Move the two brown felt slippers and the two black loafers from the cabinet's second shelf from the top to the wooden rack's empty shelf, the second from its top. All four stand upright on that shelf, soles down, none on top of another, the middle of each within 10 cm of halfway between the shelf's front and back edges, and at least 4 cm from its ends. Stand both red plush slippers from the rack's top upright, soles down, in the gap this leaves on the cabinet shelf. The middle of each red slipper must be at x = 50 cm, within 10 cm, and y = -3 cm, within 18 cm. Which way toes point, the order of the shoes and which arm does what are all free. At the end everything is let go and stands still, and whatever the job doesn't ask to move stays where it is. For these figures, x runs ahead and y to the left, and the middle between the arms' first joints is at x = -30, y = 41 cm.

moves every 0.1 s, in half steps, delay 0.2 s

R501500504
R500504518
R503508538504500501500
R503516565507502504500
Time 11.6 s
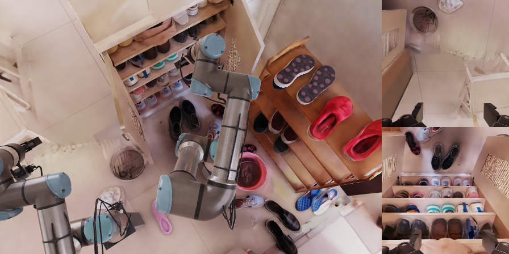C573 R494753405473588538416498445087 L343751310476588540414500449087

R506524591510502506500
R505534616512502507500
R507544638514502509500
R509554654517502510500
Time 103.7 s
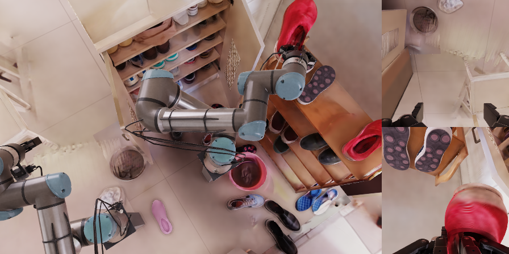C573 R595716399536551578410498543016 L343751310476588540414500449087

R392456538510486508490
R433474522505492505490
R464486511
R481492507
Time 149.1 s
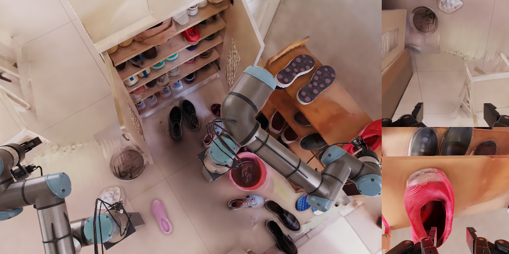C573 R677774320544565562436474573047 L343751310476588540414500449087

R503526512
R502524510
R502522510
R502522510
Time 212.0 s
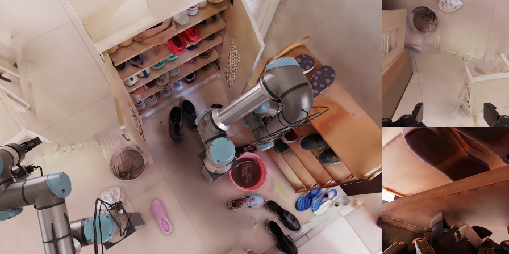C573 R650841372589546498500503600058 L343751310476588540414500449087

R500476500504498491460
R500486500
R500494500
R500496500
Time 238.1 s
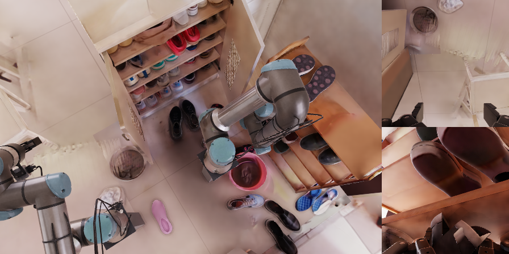C573 R643844370578562506493500600057 L343751310476588540414500449087

R477502497
R479502497499500504490
R481502496
R483504498499500504490
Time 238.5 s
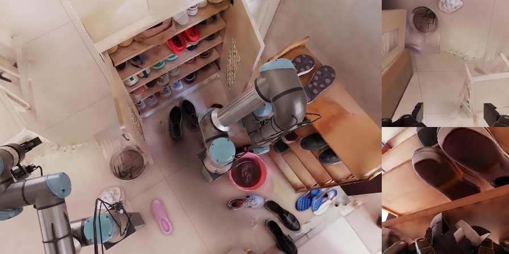C573 R640844370577563506493500600057 L343751310476588540414500449087

R483504498
R485504497
R485502497499500504490
R487502499
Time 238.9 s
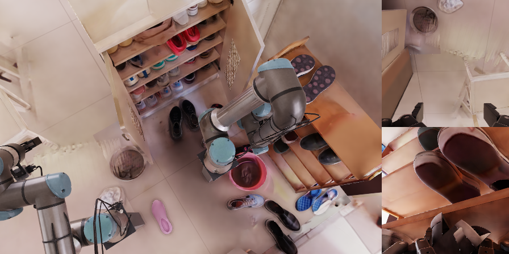C573 R638844370576564505493500600057 L343751310476588540414500449087

R487502499
R489502498
R489504498501500504490
R489504498
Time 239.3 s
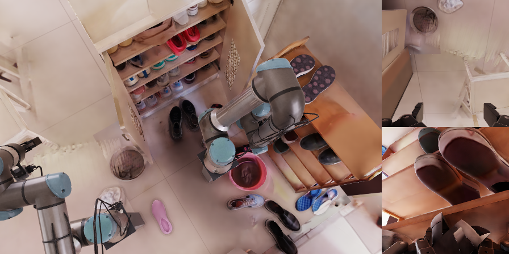C573 R637844370576565505493500600057 L343751310476588540414500449087

R489504498
R489504498
R489502498
R489502498499500504490
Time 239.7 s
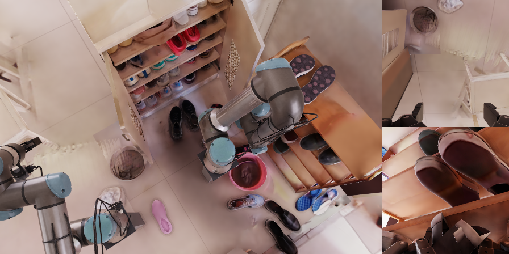C573 R636844370575566506493500600057 L343751310476588540414500449087

R489502498
R491502498
R493504498
R496504499
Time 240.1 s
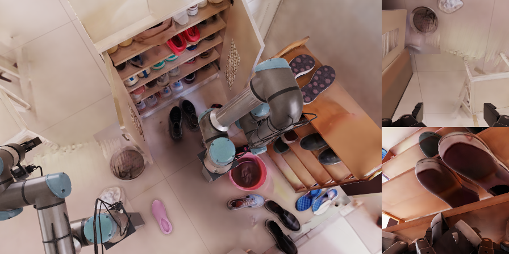C573 R635844370575566505493500600057 L343751310476588540414500449087

R498504499
R498504499
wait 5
R498492500499500506490
R496480499499500513490
R496480499499500513490
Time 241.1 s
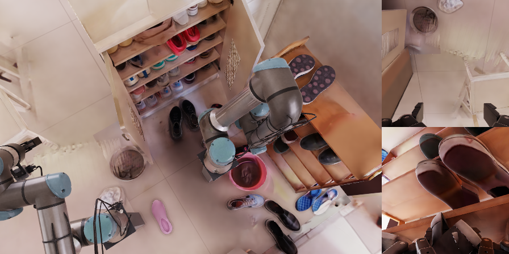C573 R634844369574567505493500600057 L343751310476588540414500449087

R498482500500500508490
R500488500
R502492500
R502496500
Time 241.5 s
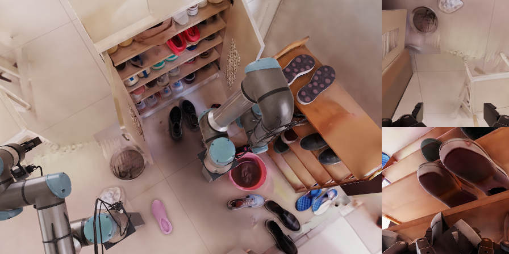C573 R634842369571570505493500600057 L343751310476588540414500449087

R504498499
hold
hold
hold
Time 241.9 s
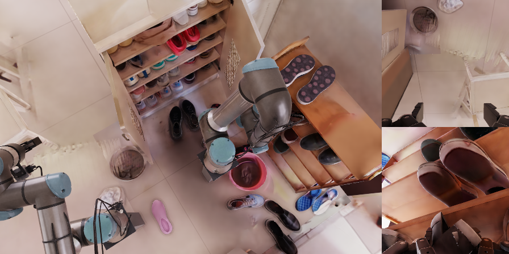C573 R634841369571571505493500600057 L343751310476588540414500449087

hold
hold
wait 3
R498500500500500500531
R498500500500500500531
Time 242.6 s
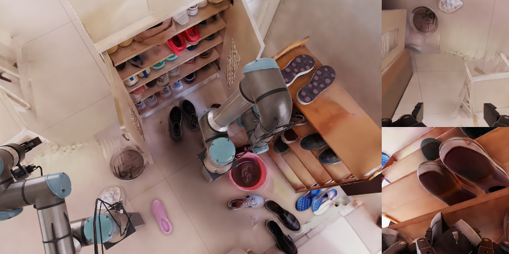C573 R634841369571571505493500600056 L343751310476588540414500449087

R498498500500500500531
R498500500500500500531
R498500500500500500527
R498498500500500500510
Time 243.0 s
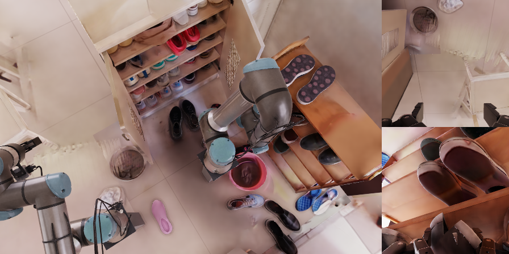C573 R634841369571571505493500600069 L343751310476588540414500449087

R487476499501504487500
R475452498502508473500
R464430496502512458500
R455418494502514450500
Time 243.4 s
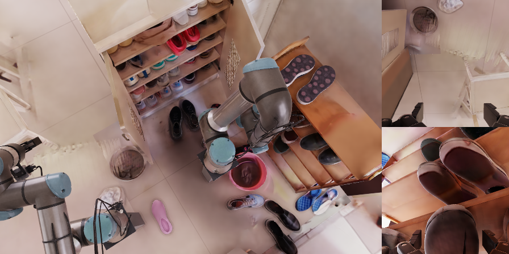C573 R633841369572570505493500600087 L343751310476588540414500449087

R462432497501512461500
R472452496501508471500
R483472498500504484500
R491486498500502492500
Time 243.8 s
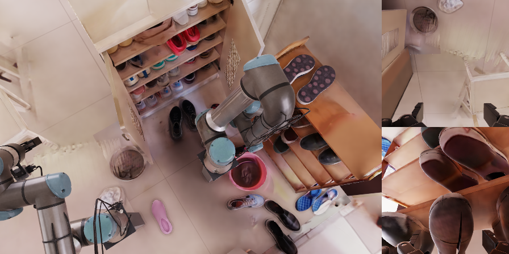C573 R629832369583556501498500600087 L343751310476588540414500449087

R496494499
hold
hold
hold
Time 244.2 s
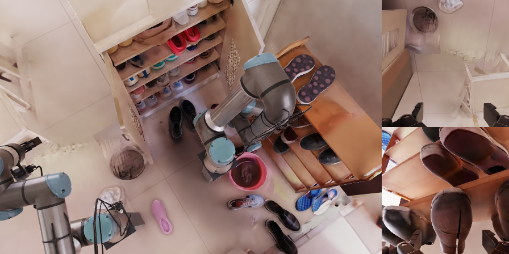C573 R627829369586551500500500600087 L343751310476588540414500449087

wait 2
R499504502
R492508510501502504500
R482514521504504507500
R469518532505506511500
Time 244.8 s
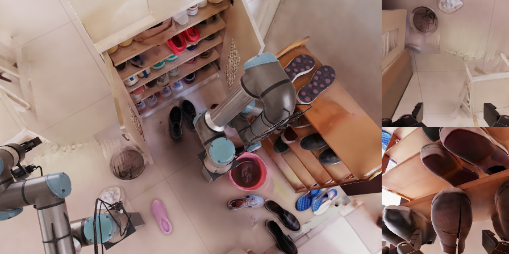C573 R627830369586551500500500600087 L343751310476588540414500449087

R453520544505508513500
R437520554505510513500
R422516562503512514500
R409508565501514512500
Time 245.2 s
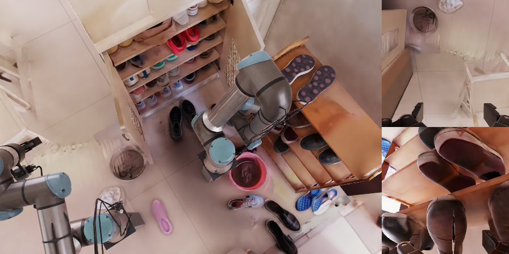C573 R624832372583555499502499600087 L343751310476588540414500449087

R399498566498514507500
R390486564497512503500
R385472559495510495500
R384458555493508489500
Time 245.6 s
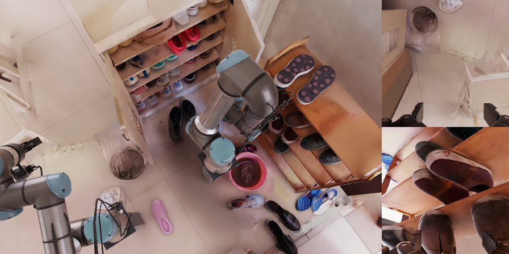C573 R614834380580560495507498600087 L343751310476588540414500449087

R387448550494506485500
R391438545495502481500
R401434540497500478500
R411436534499498478500
